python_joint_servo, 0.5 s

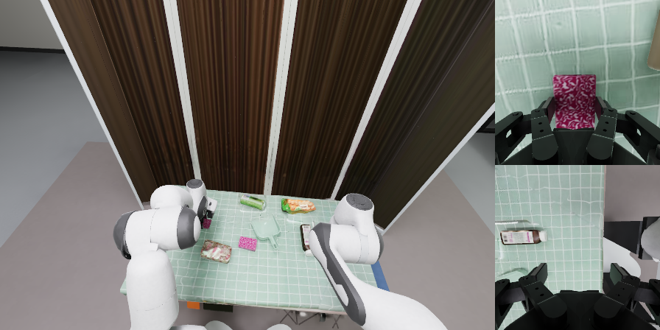R joints 0 -40 0 -154 -1 113 46, 327 -254 310, -2 -1 -100, -100 1 2, 85. L joints 10 32 -5 -119 6 151 53, 579 299 24, 0 0 -100, -99 12 0, 53. Camera -47 44 1142, 69 3 -72, 7 -100 3
right.servo_j([-0.002, -0.693, 0.001, -2.686, -0.017, 1.968, 0.796])
right.gripper.move(0.085)
left.servo_j([0.182, 0.563, -0.091, -2.083, 0.098, 2.637, 0.922])
left.gripper.move(0.053)

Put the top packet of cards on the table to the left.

left.servo_j([0.178, 0.582, -0.087, -2.081, 0.102, 2.656, 0.917])
left.gripper.move(0.042)
